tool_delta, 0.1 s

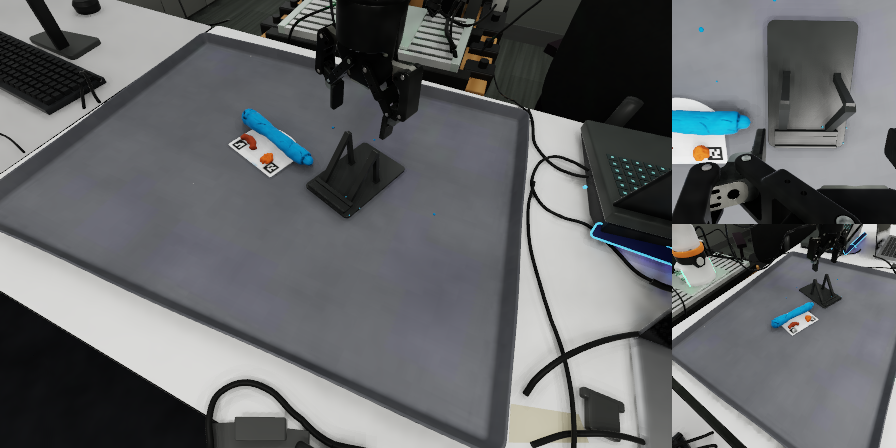R 40 295 378, 0 100 0, 72 0 -70, 88. Camera 414, 2 83 56, 100 -2 0

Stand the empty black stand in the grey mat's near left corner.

R499501503500500500499
